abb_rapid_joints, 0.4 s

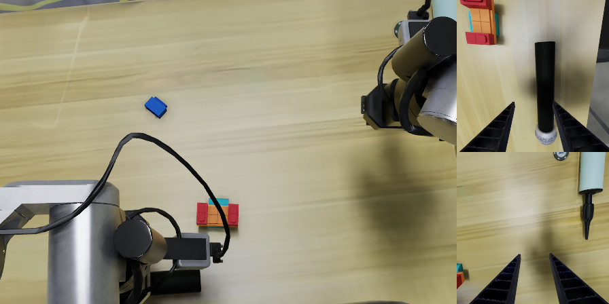R joints -54 -71 51 -114 -66 80 -27, 378 -266 151, 24 -3 -97, -12 -99 0, 44. L joints -62 53 -77 -129 59 80 90, 223 112 84, -1 -8 -100, -100 6 0, 57. Camera 153 -8 892, 27 -3 -96, -11 -99 0
T_ROB_R: MoveAbsJ [-53.7,-70.7,50.7,-113.8,-66.4,79.6,-27.3], vmax, fine, tool0;
T_ROB_R: g_MoveTo 44.4;
T_ROB_L: MoveAbsJ [-61.8,52.8,-77.2,-128.6,58.6,79.7,90.2], vmax, fine, tool0;
T_ROB_L: g_MoveTo 57.0;

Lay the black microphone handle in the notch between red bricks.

T_ROB_R: g_MoveTo 45.0;
T_ROB_L: MoveAbsJ [-60.2,54.6,-79.0,-131.0,56.0,80.7,88.7], vmax, fine, tool0;
T_ROB_L: g_MoveTo 57.8;
